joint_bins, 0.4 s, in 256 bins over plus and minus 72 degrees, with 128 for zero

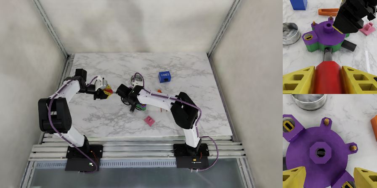R joints 58 114 88 -52 33 60, 306 -5 96, 56 -16 -82, -15 -99 9, 59. L joints 3 94 62 -47 60 76, 312 168 149, 12 -87 -48, -99 -14 1, 30. Camera -171 -4 943, 51 -2 -86, -1 -100 1

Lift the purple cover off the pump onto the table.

128 128 129 128 127 128 163 128 128 128 128 128 128 0
